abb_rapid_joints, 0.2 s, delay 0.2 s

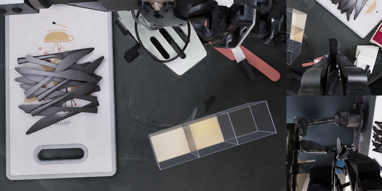R joints -2 -9 61 6 -52 87, 30 -50 222, 12 99 0, 0 0 -100, 6. L joints 0 27 -38 2 101 -36, -4 -11 234, 1 -1 -100, 78 62 0, 10. Camera -116 -2 709, 7 -2 -100, 0 -100 2
T_ROB_R: MoveAbsJ [-1.9,-8.5,60.9,6.0,-52.1,87.2], vmax, fine, tool0;
T_ROB_R: g_MoveTo 6.3;
T_ROB_L: MoveAbsJ [-0.2,27.4,-38.4,2.2,100.8,-36.3], vmax, fine, tool0;
T_ROB_L: g_MoveTo 9.8;

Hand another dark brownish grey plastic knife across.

T_ROB_R: MoveAbsJ [-1.9,-8.3,60.9,6.0,-52.4,87.3], vmax, fine, tool0;
T_ROB_R: g_MoveTo 0.0;
T_ROB_L: MoveAbsJ [-0.1,27.7,-38.5,1.8,100.8,-35.9], vmax, fine, tool0;
T_ROB_L: g_MoveTo 23.1;
